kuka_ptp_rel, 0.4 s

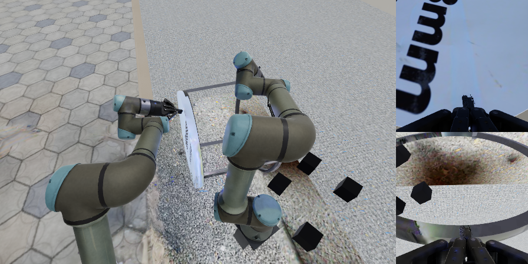R joints 49 -84 100 -131 -123 62, 447 -656 621, -10 -63 -77, 95 -29 12, 1. L joints 60 -55 81 -146 -148 70, 604 -205 587, -19 -87 -46, 93 -31 21, 1. Camera -69 118 1321, 53 -34 -77, -54 -84 0

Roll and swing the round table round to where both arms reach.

R: PTP_REL {A1 -0.02, A2 -0.11, A3 0.08, A4 0.10, A5 0.03, A6 -0.05}
R: GRIP(0.0)
L: PTP_REL {A1 -0.16, A2 0.26, A3 -0.46, A4 -0.08, A5 0.09, A6 -0.27}
L: GRIP(0.4)
